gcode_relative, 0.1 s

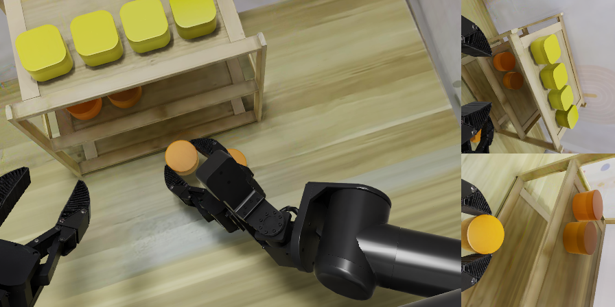R 366 25 80, 74 34 -58, 42 -91 1, 50. L 340 182 316, 67 -47 -58, -57 -82 0, 60. Camera 160 28 979, 20 -8 -98, -37 -93 0

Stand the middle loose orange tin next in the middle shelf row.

T1 G91 G1 X0.9 Y6.5 Z24.1 A0.3 B-0.2 C-0.6 S7.4
T2 G91 G1 X0.0 Y0.0 Z0.0 A0.0 B0.0 C0.0 S59.3
